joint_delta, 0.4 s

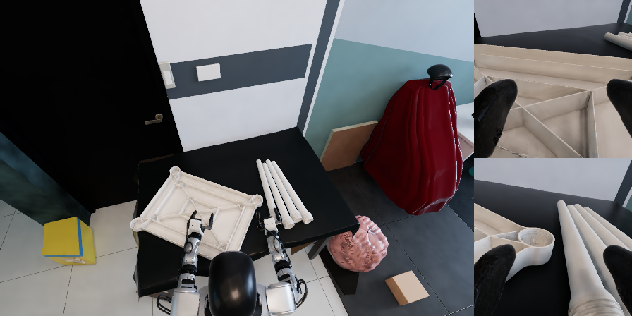R joints -17 -22 15 29 14 -18 -7, 397 -172 87, 100 8 -5, 9 -98 15, 70. L joints -18 9 -1 27 -10 -10 -12, 399 133 95, 97 -25 -9, -24 -97 2, 70. Camera -105 -16 1107, 64 -2 -77, -5 -100 -1

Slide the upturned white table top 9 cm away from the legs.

R484460597514587469452500
